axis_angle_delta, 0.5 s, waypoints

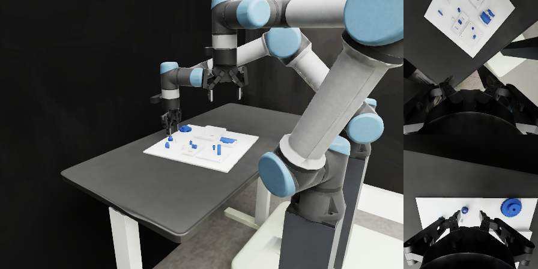R 693 101 51, -1 0 -100, 14 -99 0, 50. L 326 254 288, -4 1 -100, -67 -74 2, 85. Camera -154 1055 527, 54 -76 -37, -81 -58 0

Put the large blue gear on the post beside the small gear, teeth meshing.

right position: 2.4 -11.1 1.1; rotation: 0.25 -0.96 -0.10 0.3; gripper: 5.0
left position: 0.0 0.0 0.0
